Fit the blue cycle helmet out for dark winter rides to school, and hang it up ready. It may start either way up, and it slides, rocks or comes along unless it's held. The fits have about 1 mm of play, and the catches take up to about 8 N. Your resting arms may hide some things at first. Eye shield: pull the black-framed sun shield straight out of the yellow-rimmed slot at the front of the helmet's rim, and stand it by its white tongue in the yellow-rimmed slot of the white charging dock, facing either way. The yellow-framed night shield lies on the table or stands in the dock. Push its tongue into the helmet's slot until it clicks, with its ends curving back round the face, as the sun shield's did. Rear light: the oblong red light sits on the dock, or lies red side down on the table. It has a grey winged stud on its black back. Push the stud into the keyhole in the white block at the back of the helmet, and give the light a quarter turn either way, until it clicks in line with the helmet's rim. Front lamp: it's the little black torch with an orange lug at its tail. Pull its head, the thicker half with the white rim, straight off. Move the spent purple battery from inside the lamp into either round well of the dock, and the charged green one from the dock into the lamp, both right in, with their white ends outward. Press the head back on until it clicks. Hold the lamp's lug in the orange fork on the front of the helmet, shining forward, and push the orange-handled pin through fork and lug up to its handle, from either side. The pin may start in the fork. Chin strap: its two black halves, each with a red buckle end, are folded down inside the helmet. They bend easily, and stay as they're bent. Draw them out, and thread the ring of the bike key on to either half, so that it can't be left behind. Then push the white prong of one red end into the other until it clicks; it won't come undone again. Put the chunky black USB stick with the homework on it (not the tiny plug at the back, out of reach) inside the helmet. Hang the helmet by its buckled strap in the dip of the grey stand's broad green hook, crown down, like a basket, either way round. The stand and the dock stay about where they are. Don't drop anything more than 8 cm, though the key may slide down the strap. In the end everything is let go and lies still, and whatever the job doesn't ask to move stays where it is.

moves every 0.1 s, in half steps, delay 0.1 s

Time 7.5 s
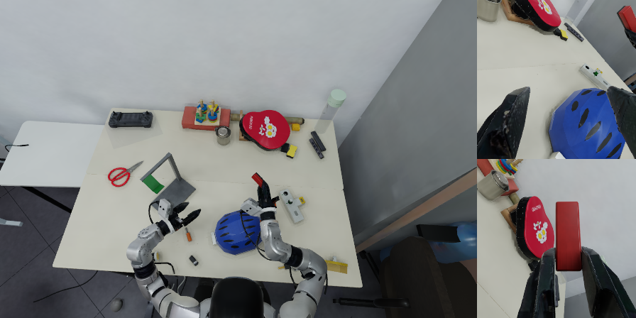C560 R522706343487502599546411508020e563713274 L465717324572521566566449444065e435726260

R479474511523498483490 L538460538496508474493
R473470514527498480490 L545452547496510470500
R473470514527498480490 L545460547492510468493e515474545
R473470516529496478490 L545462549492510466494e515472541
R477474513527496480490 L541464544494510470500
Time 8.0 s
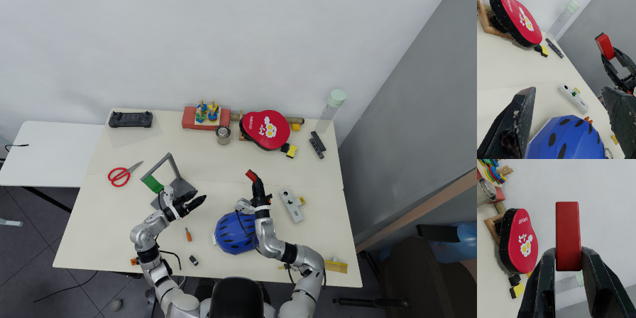C560 R517703346484489598533406495020e560711276 L472707335578506563551436443053e438722269

R473472514531496476490 L545462545494510466493
R469470512532496474490 L549462545494510462493
R477472509527498480490 L538472534496508472500
R477474509527498480490 L534478528496506472493
R477472509529498480490 L538476526496506470494
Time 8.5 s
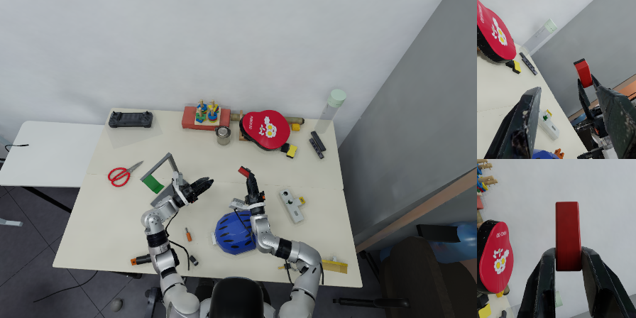C560 R511700348477475594519404479020e557709278 L479701344579490560533424444044e444719277

R479474509527498480490 L537476522496506472500
R481474509525498480490 L533476514496504474500
R480474507525496480490 L533476508496504474500
R480474507525496482490 L534472504498504472500
R486478505519498487490 L524474503501504480500
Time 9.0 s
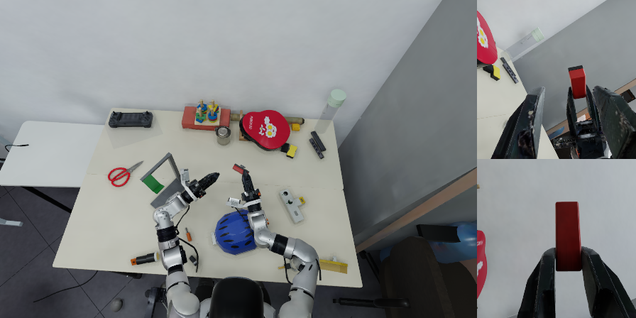C560 R506697350470464588506407464020e555707280 L485699348577478560516416449041e450720279

R488478505519500489490 L522476499501504482500
R488476505519500489490 L524482495501504484500
R488476505519498489490 L530482492501504482500
R488476505519498487490 L527482490501504482500
R486476505519498487490 L527480490501504482500
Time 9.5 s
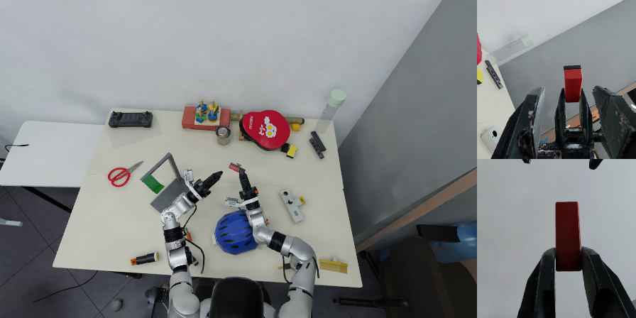C560 R503696351465458584500411455020e553707281 L488698348573470562506413451041e454723279

R490478503515500491490 L521480491501504488500
R496482502510500495490 L516482493504504494500
R500484500506502498490 L514484493504504498500
R500484500 L516486493504506498500
R500482500 L515486491504506498500
